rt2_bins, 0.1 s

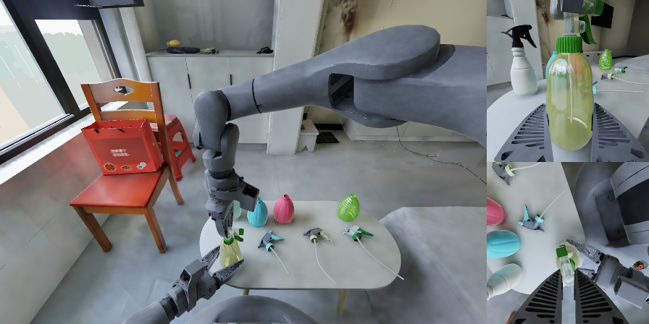R 415 81 198, 1 0 -100, -94 33 0, 21. L 420 72 47, 74 -62 -26, -65 -76 0, 83. Base. Camera 40 23 735, 81 1 -58, 0 -100 -1

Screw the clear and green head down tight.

0 128 128 128 128 128 128 145 128 128 128 128 128 128 161 128 128 128
